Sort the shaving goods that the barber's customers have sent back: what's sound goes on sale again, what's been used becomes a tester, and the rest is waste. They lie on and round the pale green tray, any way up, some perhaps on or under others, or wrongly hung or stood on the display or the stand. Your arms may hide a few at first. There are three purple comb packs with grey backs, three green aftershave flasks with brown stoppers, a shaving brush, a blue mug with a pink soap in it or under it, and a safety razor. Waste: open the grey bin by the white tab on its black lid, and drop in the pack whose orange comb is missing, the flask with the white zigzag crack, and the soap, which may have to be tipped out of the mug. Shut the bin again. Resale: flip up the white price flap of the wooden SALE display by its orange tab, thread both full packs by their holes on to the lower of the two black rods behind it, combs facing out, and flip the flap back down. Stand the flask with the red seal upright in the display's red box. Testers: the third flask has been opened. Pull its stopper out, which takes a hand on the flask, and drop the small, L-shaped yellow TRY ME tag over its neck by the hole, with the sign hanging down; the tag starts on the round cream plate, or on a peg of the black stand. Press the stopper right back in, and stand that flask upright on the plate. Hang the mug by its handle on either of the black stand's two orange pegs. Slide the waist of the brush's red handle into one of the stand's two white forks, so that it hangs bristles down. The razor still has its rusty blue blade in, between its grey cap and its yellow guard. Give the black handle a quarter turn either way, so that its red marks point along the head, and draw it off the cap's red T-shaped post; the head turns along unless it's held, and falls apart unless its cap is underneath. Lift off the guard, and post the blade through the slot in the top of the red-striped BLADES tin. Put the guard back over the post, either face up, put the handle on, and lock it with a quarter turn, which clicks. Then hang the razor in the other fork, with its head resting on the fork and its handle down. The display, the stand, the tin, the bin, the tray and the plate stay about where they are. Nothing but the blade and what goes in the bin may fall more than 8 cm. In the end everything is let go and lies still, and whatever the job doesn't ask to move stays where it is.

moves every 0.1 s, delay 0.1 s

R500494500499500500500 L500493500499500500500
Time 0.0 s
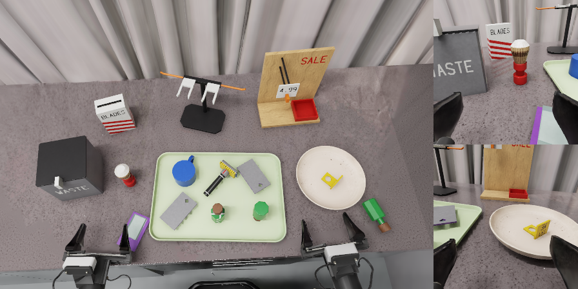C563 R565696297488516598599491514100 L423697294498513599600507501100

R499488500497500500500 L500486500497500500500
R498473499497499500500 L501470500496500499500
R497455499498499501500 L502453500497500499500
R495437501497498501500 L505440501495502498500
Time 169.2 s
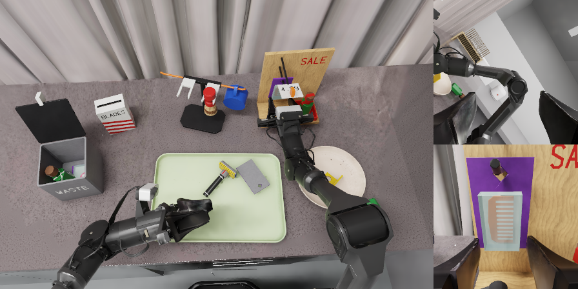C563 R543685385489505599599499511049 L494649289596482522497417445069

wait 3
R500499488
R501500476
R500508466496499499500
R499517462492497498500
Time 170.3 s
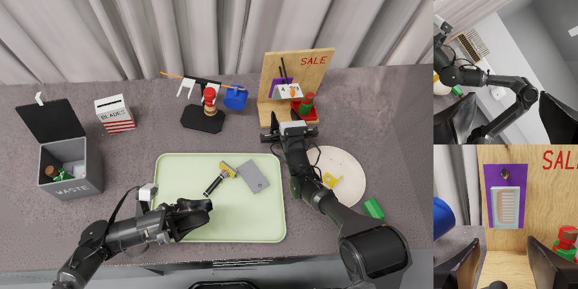C563 R544684370486511598599499514049 L494649289596482522497416445069

R488532470474491491528
R488533474473491491516
R488534476472491491500
R488533478472491491500
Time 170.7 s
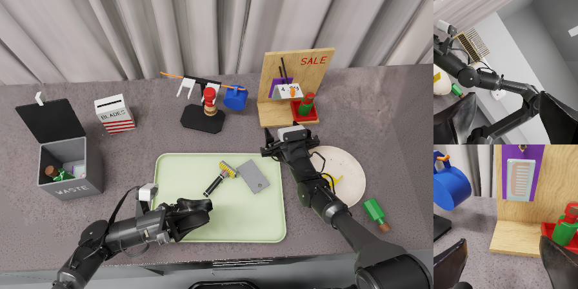C563 R541689359479537590597496524077 L494649289596482522497416445069

R488531478473492491500
R488530478473492491500
R488530477473493491500
R488529476472494490500
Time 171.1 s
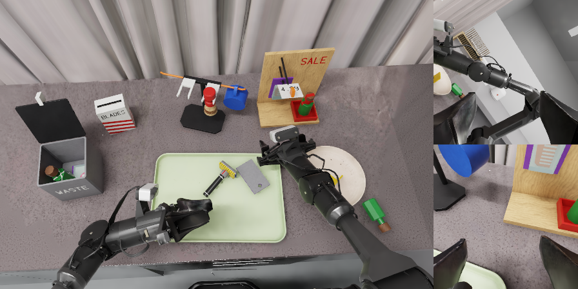C563 R537693353476557579594495533077 L494649289596482522497416445069

R488528475472494490500
R489527473471495490500
R489528472470495489500
R488529470469495489500
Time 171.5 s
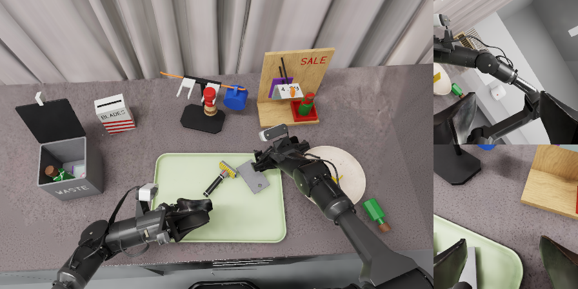C563 R531694346476576560591495542077 L494649289596482522497416445069

R489529469468495488500
R491526469469496488500
R493524471472497488500
R496522473475497489500
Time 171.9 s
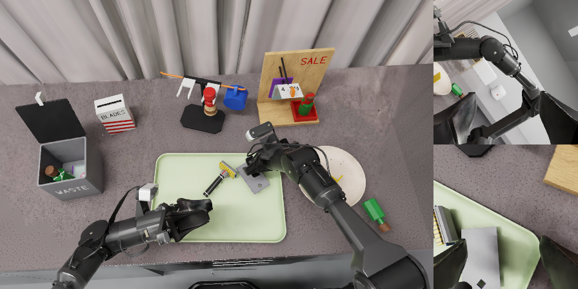C563 R527694340480588543588497548077 L494649289596482522497416445069

R500523478480498491500
R501522481482499492500
R500521483484499492500
R499520483484499492500
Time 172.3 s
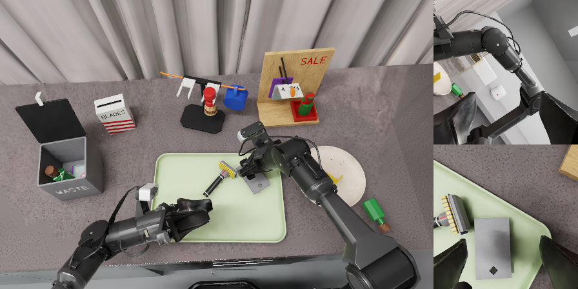C563 R524694337483593533586498551077 L494649289596482522497416445069

R499520483484499492500
R500520483484499492500
R501520484484499492500
R504520484486499493500
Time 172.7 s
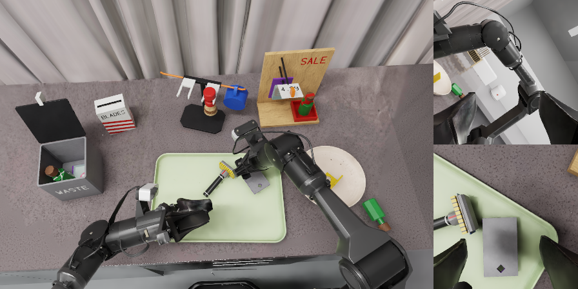C563 R521693336485595528585498552077 L494649289596482522497416445069

R507521485487500493500
R508521485488500494500
R508521485488500494500
R508521485488500494500
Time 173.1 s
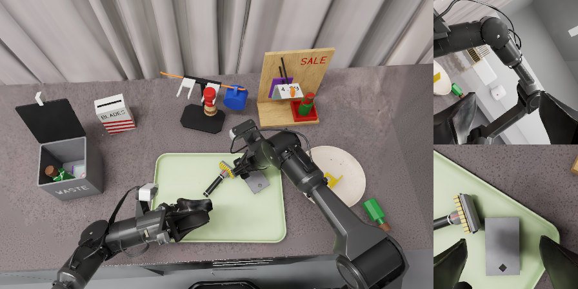C563 R520693336485595527585499553077 L494649289596482522497416445069

R508521485488500494500
R507517487490500495500
R505511489493500496500
R504506492495500497500
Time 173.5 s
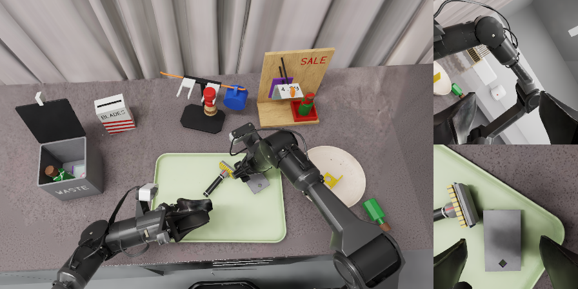C563 R521697334489597520585499553077 L494649289596482522497416445069

R503504495497500498500
R502502498
R501501500
hold
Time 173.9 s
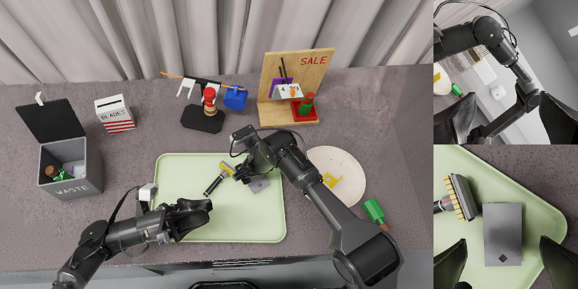C563 R522698332491598517585499553077 L494649289596482522497416445069

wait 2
R498510502
R497518504498500499500
R497517505
R496517505
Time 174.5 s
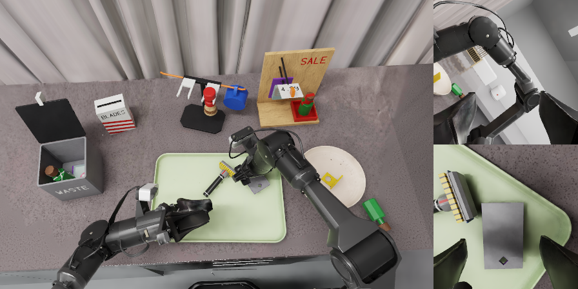C563 R522701332492599515585499553077 L494649289596482522497416445069

R496515505500500500500
R496514505
R497513504500500500500
R498508503
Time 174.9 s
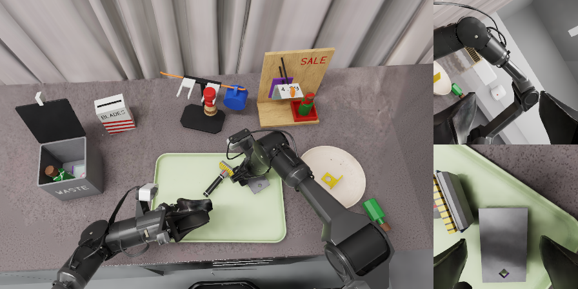C563 R521706333493599513585499553077 L494649289596482522497416445069

R498506502
R499506502500500500500
R499508501
R499509501
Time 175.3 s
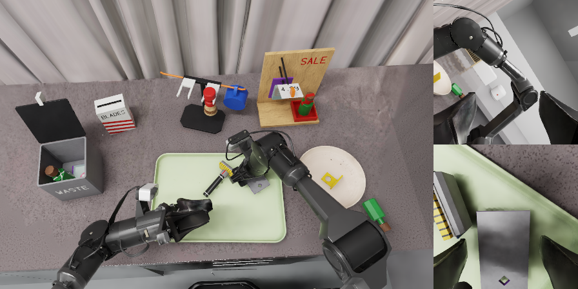C563 R521709334493599512585499553077 L494649289596482522497416445069

R499507501
R499504501
R499502501
hold
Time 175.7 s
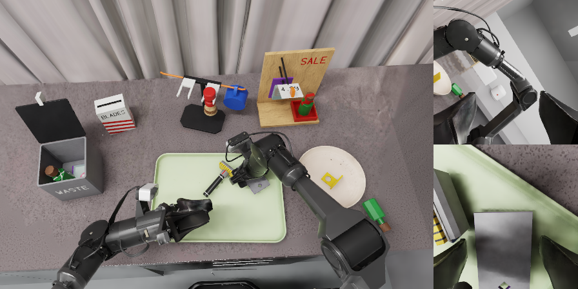C563 R521711334494599512585499553077 L494649289596482522497416445069

hold
hold
hold
R499500501500500500467
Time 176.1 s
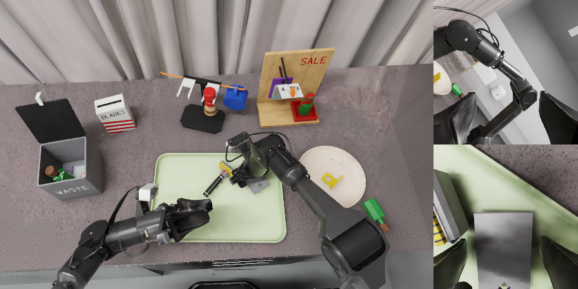C563 R521711334493599512585499553077 L494649289596482522497416445069

R499499501500500500467
R500499501500500500480
R500499501500500500490
R500499501500500500490
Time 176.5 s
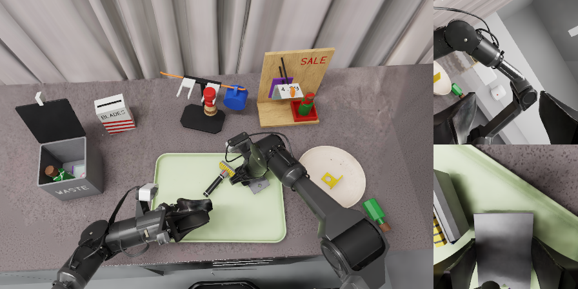C563 R521711334493599512585499553056 L494649289596482522497416445069

R500498501500500500490
hold
hold
hold
hold
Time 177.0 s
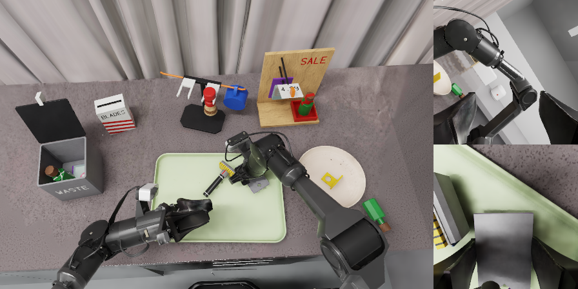C563 R520711334493599512585499553056 L494649289596482522497416445069

hold
hold
hold
hold
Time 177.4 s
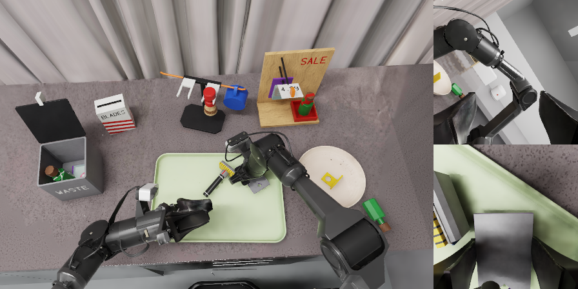C563 R521711334493599512585499553056 L494649289596482522497416445069

R499488499 L499501511496496496500
R499476499500501501490 L499502523493491492500
R496466502504504506490 L500508532488488491508
R493460504509507511490 L502516538485487491508
R490466505510508513490 L502518533486489494505
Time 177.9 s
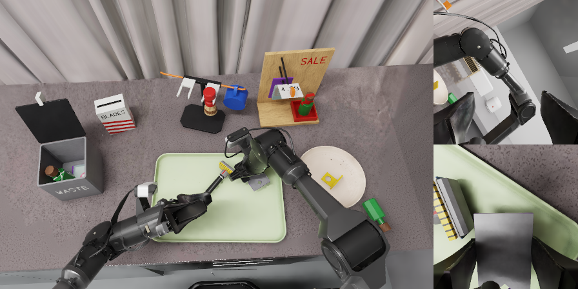C563 R520705334492599513585500552056 L493649295592475532493413452074

R489473506509508513490 L502516526489491496500
R489481507508508513490 L503512519492493497500
R490484506508508512490 L504511516494495497500
R487481507510511516490 L507512517492495497500
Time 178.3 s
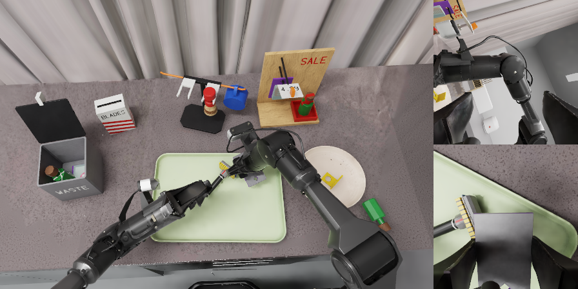C563 R517697335483596522589506546056 L492654305585474546491407464077

R484477508512513519490 L510513518491495496500
R482473508513514522490 L509508510495498498500
R481472508514515523490 L507503502
R483474508513512521490 L506497495503502500500
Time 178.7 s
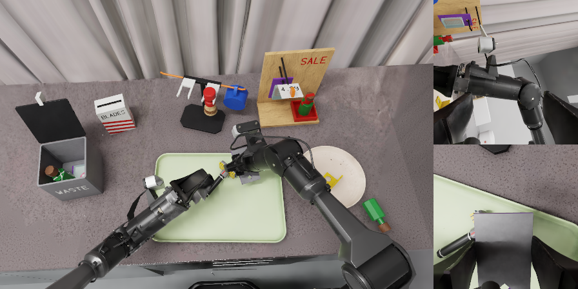C563 R514693336471590533592517534056 L493658312580477556489404475077

R484477508511510518490 L506495492504503501500
R486479508510508516490 L506495492505503501500
R487479508510508515490 L506495492505504501500
R488479508511508515490 L506495492505504501500
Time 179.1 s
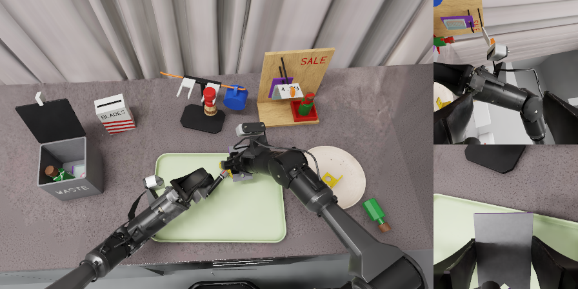C563 R511689336463582543592528526056 L493659312579477557490404476077

R489478509511508516490 L505495493504503500500
R489477509511507516490 L503495496503502499500
R489477509511507516490 L501496498
R487475508513508519490 L500498499
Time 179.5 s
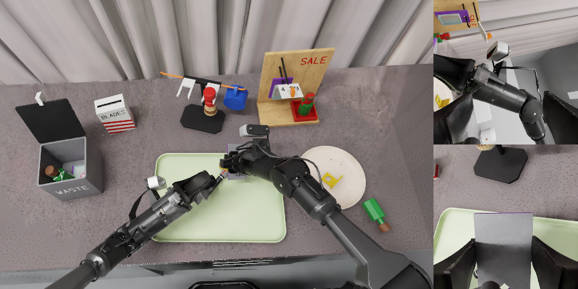C563 R508686336457574551590539520056 L495658311581476553489404472077

R486473507516509523490
R487472506517510526490
R489471506518510527490
R494470506518510528490
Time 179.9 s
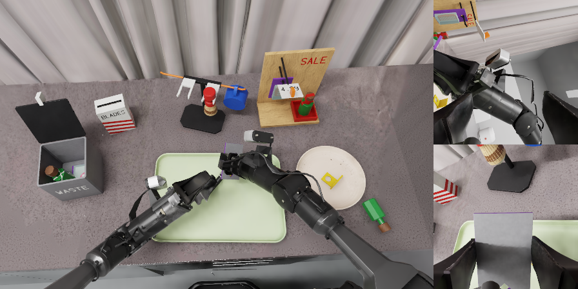C563 R505683335448559562582555515056 L495657310581475553489405472077

R497468506518510528490
R501466506519510527490
R505464506519511527490
R508463506519512527490
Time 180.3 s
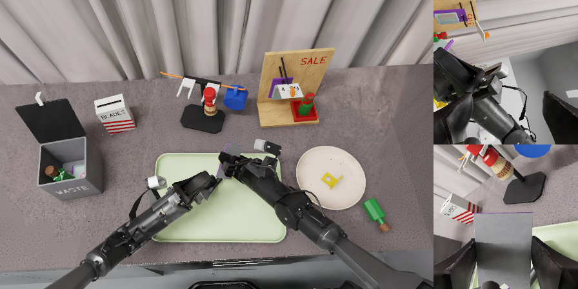C563 R504680334443539572567573513056 L495657310581475553489405472077

R511461506520512526490
R511461505520512527490
R511461503519512526490
R509460501518511526490
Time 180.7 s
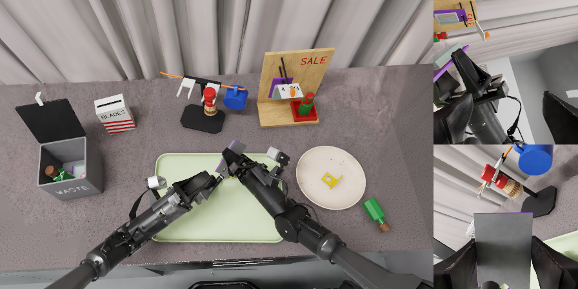C563 R506675335445520581552584515056 L495657310581475553489405472077

R507462500517510524490
R509458496515509524490
R511456492514508522490
R512462493512507517490
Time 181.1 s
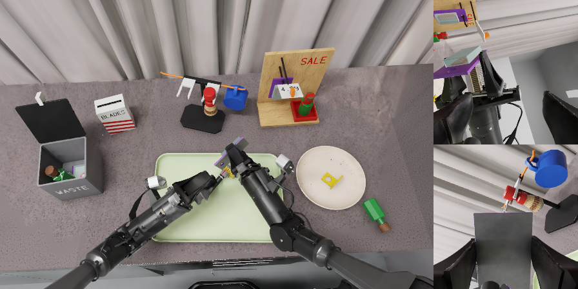C563 R506666333451498587529594519056 L495657310581475553489405472077

R510466488511504512490
R507470484511502509490
R505473483510501508490
R505475485510501507490
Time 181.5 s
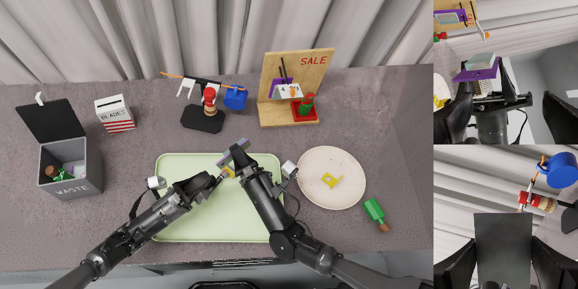C563 R507661329452491587519596521056 L495657310581475553489405472077

R505477488509502506490
R505479490509502504490
R505481491509502504490
R505481492509502503490
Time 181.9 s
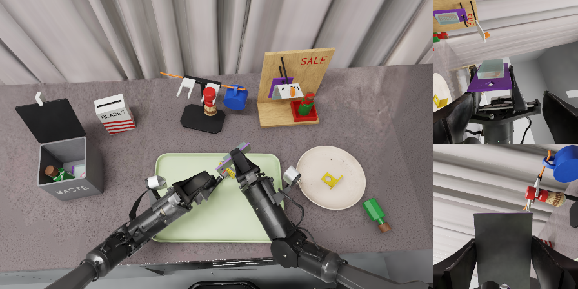C563 R507658326451488586514597521056 L495657310581475553489405472077

R504481492509502503490
R504482492509503502490
R505484495509503501490
R505485497509504501490
